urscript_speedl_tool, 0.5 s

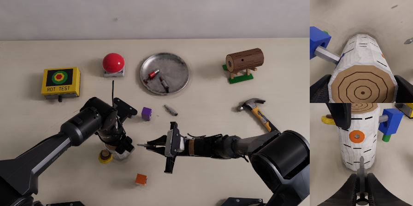R -15 790 216, -90 41 13, 14 -2 99, 11. L -129 756 225, 1 100 0, 79 -1 -62, 70. Camera 876, 0 90 43, 100 0 0

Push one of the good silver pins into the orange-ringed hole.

speedl(in_tool([-0.001, -0.006, 0.003, -0.02, -0.01, 0.00]), a=5) # right
rq_move(255) # right
speedl(in_tool([-0.001, 0.000, 0.006, 0.00, 0.00, 0.00]), a=5) # left
rq_move(128) # left
